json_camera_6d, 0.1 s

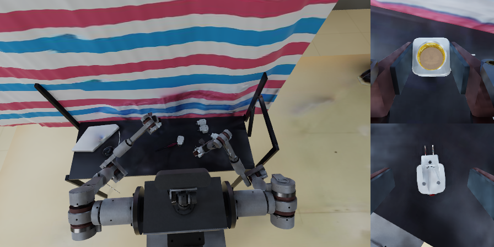R 96 162 1304, -19 20 96, 82 -50 27, 77. L -207 -8 1387, 1 6 100, 97 -25 1, 37. Camera 1314, 0 -48 -88
{"right": {"position": [0.096, 0.162, 1.304], "rotation": [-0.533, -0.844, 0.068, 0.824, -0.499, 0.268], "gripper": 0.077}, "left": {"position": [-0.207, -0.008, 1.387], "rotation": [-0.247, -0.967, 0.062, 0.969, -0.247, 0.005], "gripper": 0.037}}

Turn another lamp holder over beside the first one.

{"right": {"position": [0.096, 0.162, 1.304], "rotation": [-0.531, -0.844, 0.069, 0.825, -0.497, 0.269], "gripper": 0.078}, "left": {"position": [-0.142, 0.009, 1.373], "rotation": [-0.110, -0.987, 0.120, 0.952, -0.139, -0.273], "gripper": 0.000}}
